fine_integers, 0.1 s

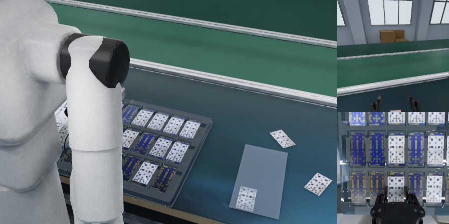R 224 -96 39, 34 0 -94, 0 -100 0, 43. L 565 237 174, 95 -13 -30, -13 -99 1, 71. Camera -499 -550 830, 74 28 -60, 36 -93 0
22413,-9650,3893,-30926,79,-5407,4262,56456,23717,17402,24593,-1585,18114,7058

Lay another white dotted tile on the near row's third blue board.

22406,-9722,3813,-30952,111,-5383,3870,56456,23717,17402,24593,-1585,18115,7060
